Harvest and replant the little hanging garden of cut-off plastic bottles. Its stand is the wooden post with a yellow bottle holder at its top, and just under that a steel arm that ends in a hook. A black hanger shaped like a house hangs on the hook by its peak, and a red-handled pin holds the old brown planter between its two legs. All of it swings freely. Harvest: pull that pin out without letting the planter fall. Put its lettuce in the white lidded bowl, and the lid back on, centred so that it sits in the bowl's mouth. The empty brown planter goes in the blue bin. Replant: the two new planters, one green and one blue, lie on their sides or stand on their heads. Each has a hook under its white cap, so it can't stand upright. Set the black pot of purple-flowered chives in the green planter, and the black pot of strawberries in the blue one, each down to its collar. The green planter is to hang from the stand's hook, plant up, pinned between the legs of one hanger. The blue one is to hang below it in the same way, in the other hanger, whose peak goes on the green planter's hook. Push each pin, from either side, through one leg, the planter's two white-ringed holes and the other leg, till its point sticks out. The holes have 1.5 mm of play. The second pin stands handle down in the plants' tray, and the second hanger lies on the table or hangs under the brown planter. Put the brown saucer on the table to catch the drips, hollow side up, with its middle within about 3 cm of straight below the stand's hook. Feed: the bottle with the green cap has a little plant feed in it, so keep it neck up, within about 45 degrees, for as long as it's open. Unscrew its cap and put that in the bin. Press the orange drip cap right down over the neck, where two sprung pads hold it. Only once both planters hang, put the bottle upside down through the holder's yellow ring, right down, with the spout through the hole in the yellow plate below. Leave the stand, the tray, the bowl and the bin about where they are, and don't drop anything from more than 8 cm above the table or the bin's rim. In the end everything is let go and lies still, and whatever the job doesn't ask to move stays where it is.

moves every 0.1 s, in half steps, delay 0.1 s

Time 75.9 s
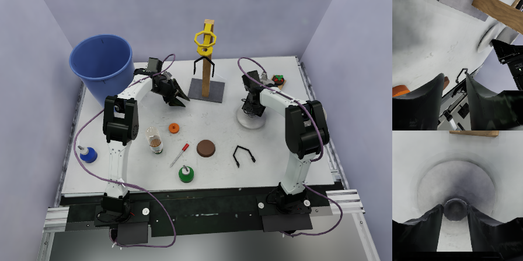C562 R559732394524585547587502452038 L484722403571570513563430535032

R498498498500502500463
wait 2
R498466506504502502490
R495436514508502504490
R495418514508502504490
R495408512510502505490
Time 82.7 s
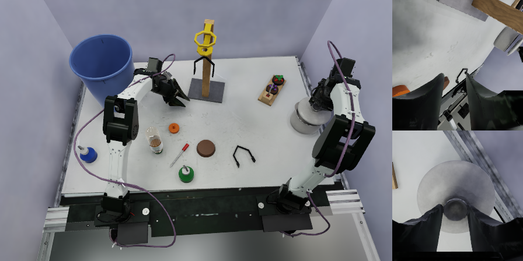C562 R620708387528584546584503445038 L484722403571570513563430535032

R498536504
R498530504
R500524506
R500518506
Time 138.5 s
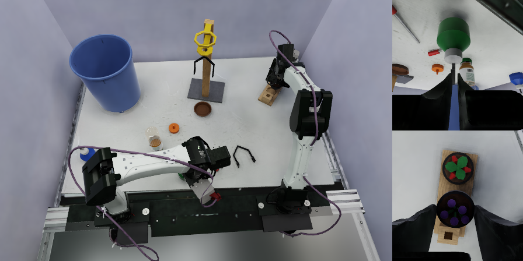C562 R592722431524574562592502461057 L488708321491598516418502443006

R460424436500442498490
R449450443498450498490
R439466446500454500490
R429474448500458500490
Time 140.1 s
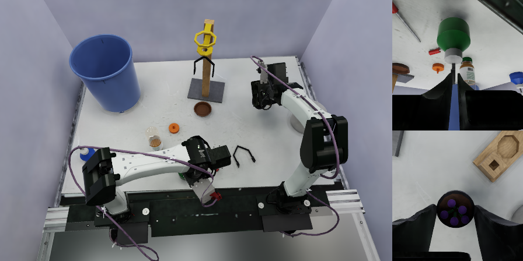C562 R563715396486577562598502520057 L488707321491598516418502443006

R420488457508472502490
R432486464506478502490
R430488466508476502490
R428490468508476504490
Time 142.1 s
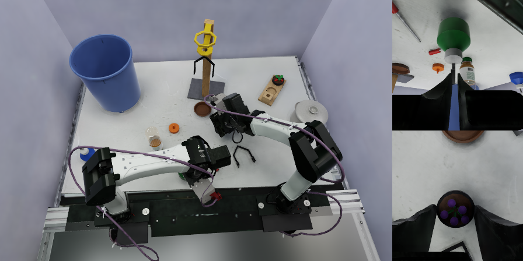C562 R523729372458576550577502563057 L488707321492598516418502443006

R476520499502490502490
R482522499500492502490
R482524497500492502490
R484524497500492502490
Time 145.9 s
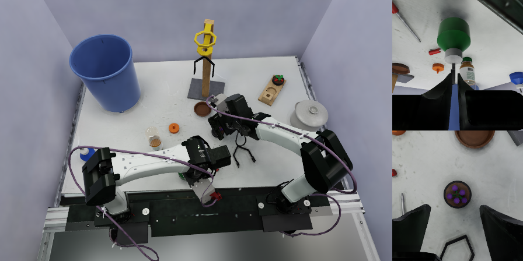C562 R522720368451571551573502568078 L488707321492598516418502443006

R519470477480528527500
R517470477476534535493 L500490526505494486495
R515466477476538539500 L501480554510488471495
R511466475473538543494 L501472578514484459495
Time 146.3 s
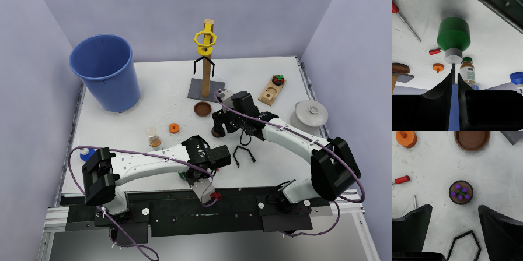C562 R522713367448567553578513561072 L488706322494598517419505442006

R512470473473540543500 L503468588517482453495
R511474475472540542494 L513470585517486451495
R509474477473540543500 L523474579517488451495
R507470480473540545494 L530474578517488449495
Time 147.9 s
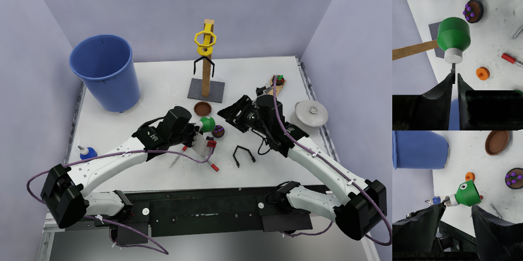C562 R518682360444541572555583496052 L495690356559562552479574436006

R510464499479544545500 L562420544526478427495
R512464501479546545500 L564414538528478428495
R512464501479546545500 L566414532528478428495
R514476503484536533500 L561420528524480437495
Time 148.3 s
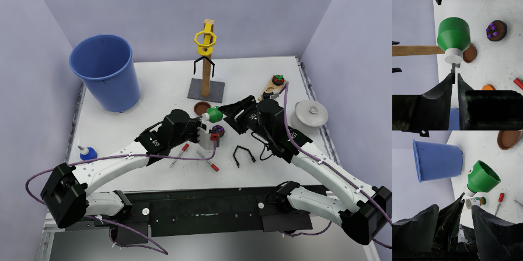C562 R517674359449535578535592482052 L501685360567541562504581441006

R518490507489526521500 L549432525519482447495
R517498511491518510500 L535444524517484455495
R516504509494514506500 L527454520514486461495
R516504507496512502500 L527460516512488465495
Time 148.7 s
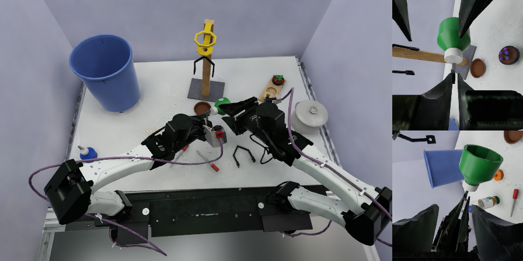C562 R517671358452534581523594474052 L507679361569523569524582448006

R514502507498510502500 L527464514512488467495
R512504505498508500500 L523466511510490471495
R508502502 L515472511507492476495
R506502500 L509476511507494480495
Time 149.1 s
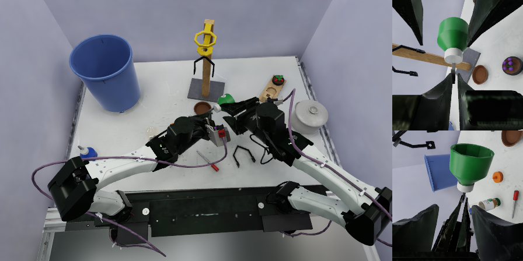C562 R518671359455534583522594473052 L510677362569517571531582451006

L509478511505496482495
L509480511505496482495
L510482509505496484495
L508482508505498486495
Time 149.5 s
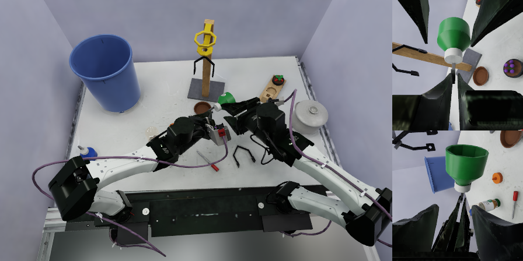C562 R518671359456535583521594472052 L510677362568515572533581452006

L506484506505498488495
L506482502505500490495
L504484502504500492495
L502492500
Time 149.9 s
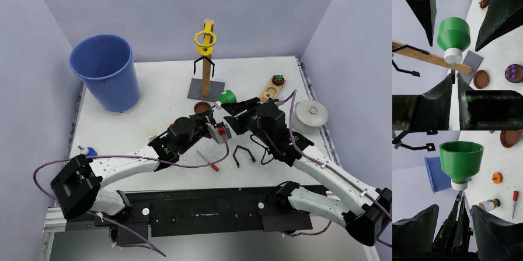C562 R518671359456535583521594472052 L511675363568510573538580453006

hold
L500504498
L500506498
L500504498
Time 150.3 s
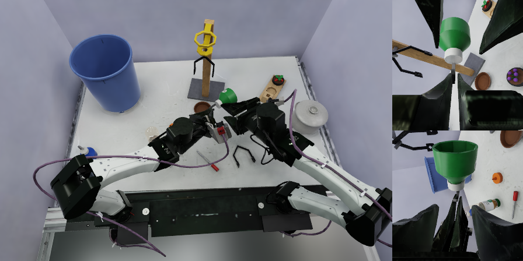C562 R518671359456535583521594472052 L511674363568508573539580454006

L500504500
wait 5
R487508517
R478512531
R476514537
R476508537
R478492533508500502500
R478484531510498505500
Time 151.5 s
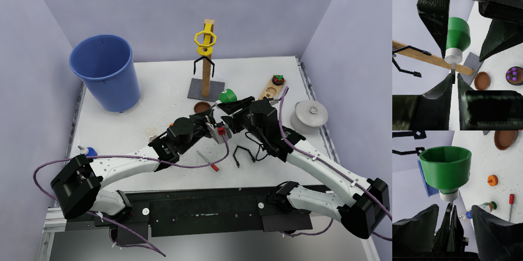C562 R516677363457539582524592469052 L511675363568509573539580454006

R483484525508498504500
R485480523508498504500
R485478523508498504500
R483480525510498503500
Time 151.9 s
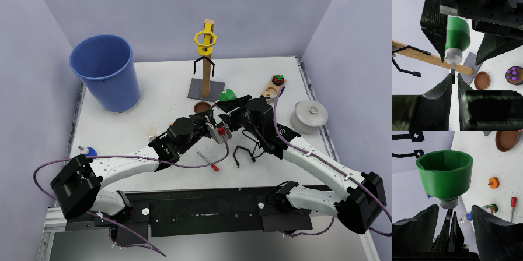C562 R514678366457538582523592469052 L511675363568509573539580454006

R483480525508498502500
R485480525508498502500
R487476519508498504500
R491476516510498505500
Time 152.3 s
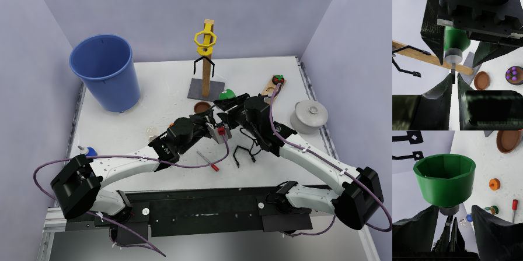C562 R513679368457539582523592469052 L511675363568509573539580454006

R491476512510498505500
R491478510508498502500
R494482508506498502500
R494484508506498500500
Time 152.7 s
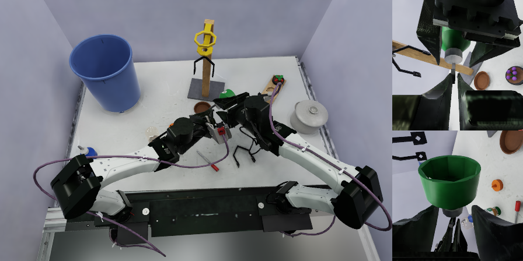C562 R513678369457537582522593470052 L511675363568509573539580454006

R494484508506500502500
R496484506
R498488504
R500494502
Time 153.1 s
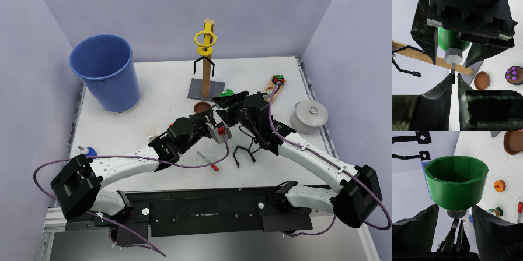C562 R512676370456535583522593472052 L511675363568509573539580454006

hold
hold
hold
hold
R500502500500500498460
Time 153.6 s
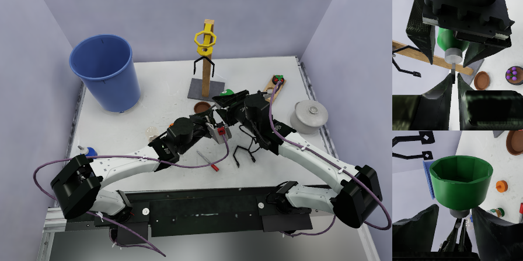C562 R512676370456534583521594473052 L511675363568509573539580454006

R500502500500500498460
R500502500500500498460
R500498500500500500470
R500498500500500500470
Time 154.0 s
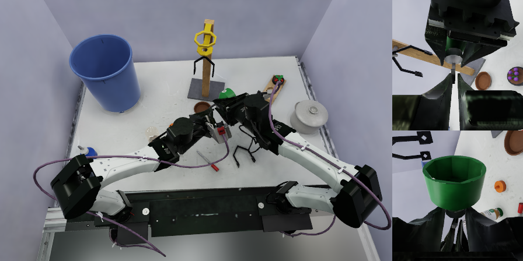C562 R512676370456535583522593472031 L511674363567508573539580455006

R500498500500500500470
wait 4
L500502498498500502520
L500502498500500502520
L500502498500500502518
hold
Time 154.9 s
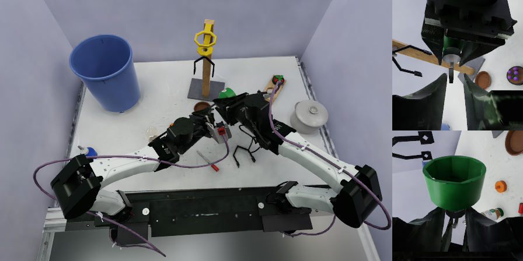C562 R512676370456535583522594473031 L511675363567509573539580454025

hold
hold
L483496483
L468494466
L453492451
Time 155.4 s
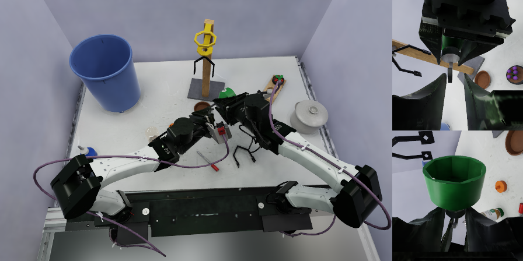C562 R512676370456535583522594472031 L510674363568509573539580454025

L443496443
L454510457
L465524474496496506500
R512504501513498489490 L479536489494496508500
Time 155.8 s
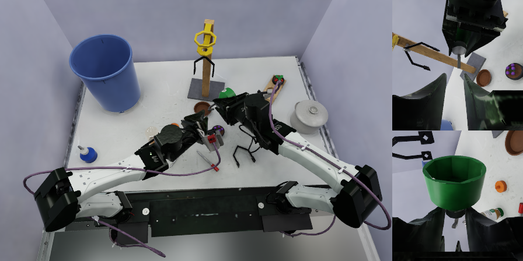C562 R512676370456535583522594472031 L504668355569504572541580456025

R524506501525494479490 L484540495494496508500
R538508502536492470490 L486534495494498506500
R546506501542492464490 L486528495496498506500
R546498501546490465490 L492538500488494503505
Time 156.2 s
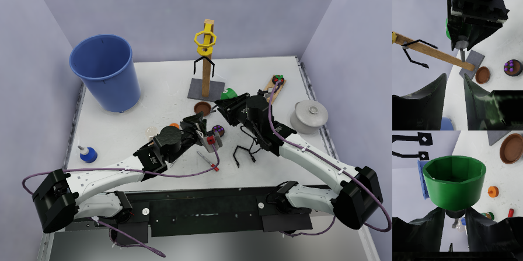C562 R515679370458533584533592480031 L504670354569507572539580455025

R542490500550488465490 L496548504480492503505
R542492502550488463490 L503566510466488500513
R540494500550486463490 L511582517456484499510
R536492498552484463490 L519590523448482497516
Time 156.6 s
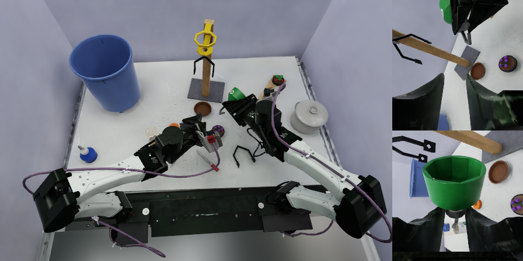C562 R522681371460524589550587499031 L504676355567514573539577449035

R534492496552482463490 L521582525446478493510
R534490494552482463490 L519576525446476491516
R532488494552482463490 L517576525444476491510
R530486494552482463490 L513578525444476491515
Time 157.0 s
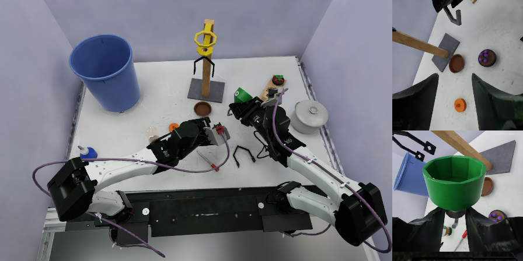C562 R529683372459513590565574519031 L508688357562532572543563435053

R530488494552482461490 L510580527444474493509
R531490492554480461490 L510582527444476493515
R531490492554480461490 L515584523442476493510
R529490490554480461490 L515584521442478493511
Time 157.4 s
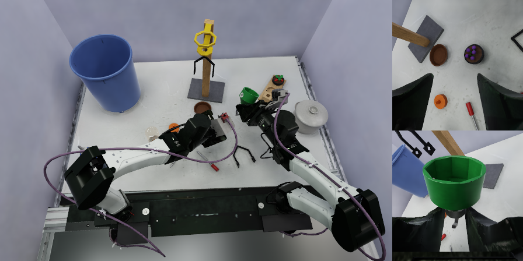C562 R537685373456504590576555535031 L511699362554548569552545427070

R525486487554480461490 L515584519442478493505
R511482487544482472490 L507562510456484493500
R511484485542482474490 L506558508458484494500
R509484484537482476490 L506550508462486494500
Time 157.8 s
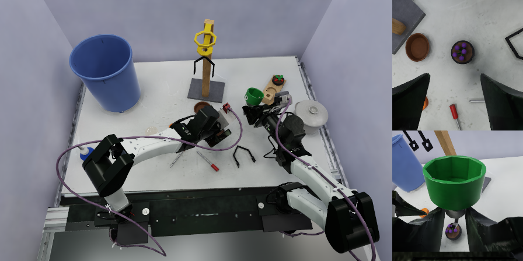C562 R542686373451495587581534548031 L513710365549562560559527424077

R513492487535484476490 L511546515464486494500
R507496486525486481490 L505538512472488494500
R501500486523486483490 L500538506474488497500
R501504486519488485490 L500532506476490497500
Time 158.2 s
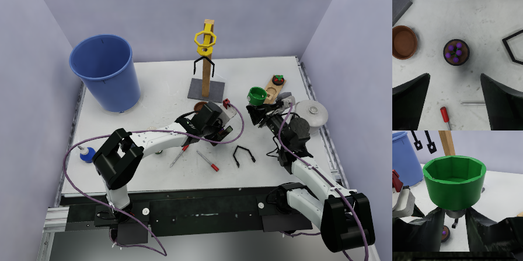C562 R545684373446488584582518555031 L515715366548569554564515424077

R503510488517490487490 L503528510478490497500
R505512488515492487490 L501528512480490497500
R505510488515492489490 L497528510480492499500
R505508488515492489490 L500526508482492499500
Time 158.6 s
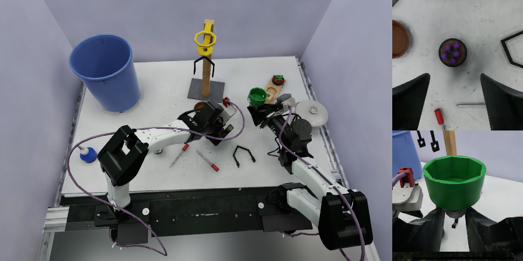C562 R547684373443486581581509558031 L516719366547573550566508425077

R505508490513492489490 L499526510482492499500
R501510490510492493490 L498522508484492499500
R499510488506492494490 L496518506488494499500
R497512488504494498490 L494512506492496500500
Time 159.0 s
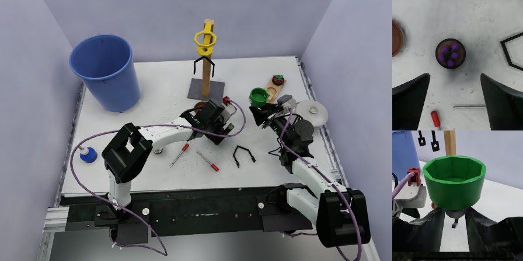C562 R548684374441484579580502560031 L517721367546576546568503427077

R497510488 L494508508494496498500
R497510490 L494508508494496498500
R497512490 L494508508494496498500
R498510492 L494508508
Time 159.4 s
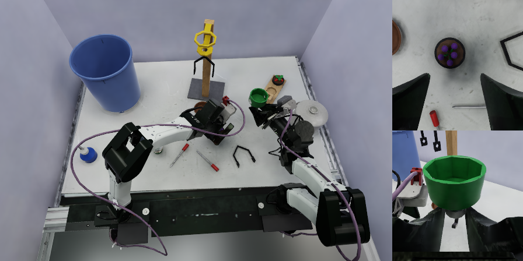C562 R548684373440483578580501561031 L517721367546576545568502427077

R498506494 L498506504
hold
hold
hold
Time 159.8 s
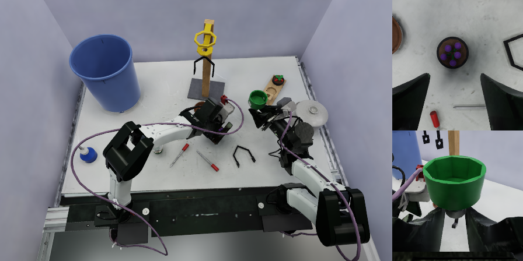C562 R548685372439483578579501562031 L516722368546577544569500428077

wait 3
L509516511
L517528519
L521536523
L519530521
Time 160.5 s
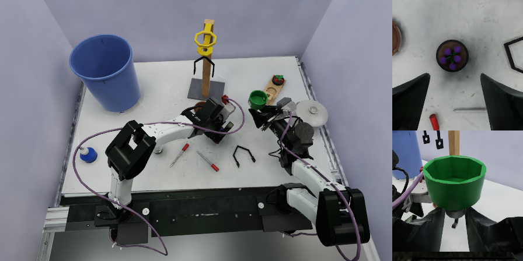C562 R548685372439483578579501562031 L517726369545578543569500428077

L517518521
L521506523506500496500
L521504523506500494500
L519508521506500496500
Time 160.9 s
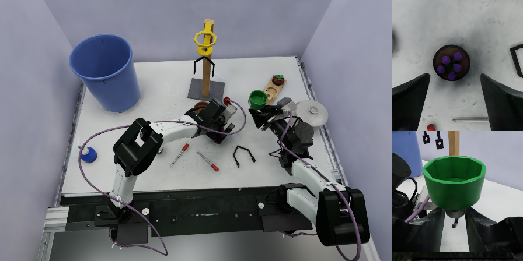C562 R548685372439483578579501562031 L519730371544579543569500428077

L515510517506500496500
L515510517
L515508517506500496500
L515502517506500496500
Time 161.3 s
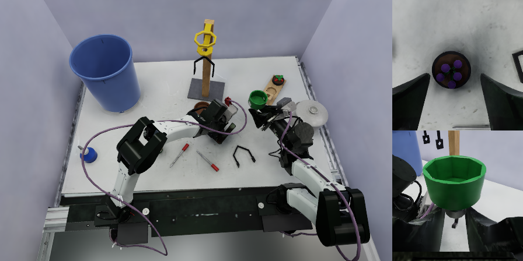C562 R548685372439483578579500562031 L520732372545579543569500428077

L511498515506500496500
L509494513506500496500
L507494510
L508494508
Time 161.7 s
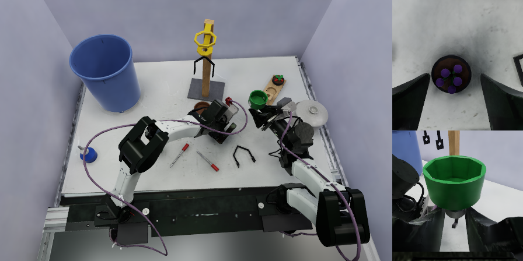C562 R548685372439483578579500562031 L521733373545578543569500428077

L508494508
L506496508
L504498506
hold
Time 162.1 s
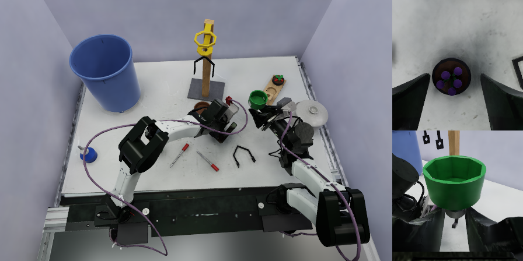C562 R548685372439483578579501562031 L522732373546577544569500428077

hold
hold
hold
hold
L498502498498500502460
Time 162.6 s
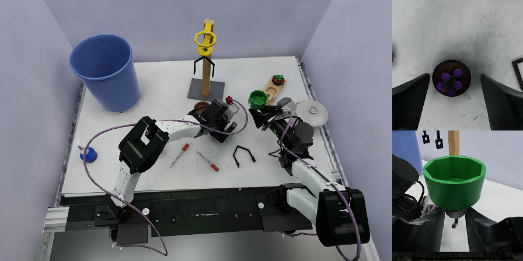C562 R548685372439483578579501561031 L522732374546576545569500428077

L498502498498500502460
L498502498498500502460
L498502498498500502460
L498500498498500502460
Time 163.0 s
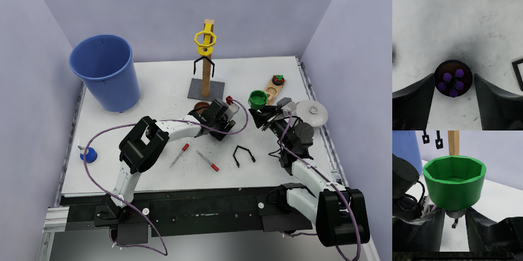C562 R548685372440483578579501561031 L523732374546576545569500428057

L498502498498500502460
L498500498
L498502498
hold
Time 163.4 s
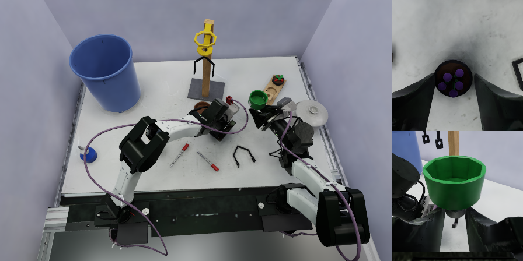C562 R548685372440483578579501561031 L522732374546577544569500428057

hold
L504472502504500496490
L510442509506500494490
L510434509506500492490
L510422509508500492490
L506418504506500492490
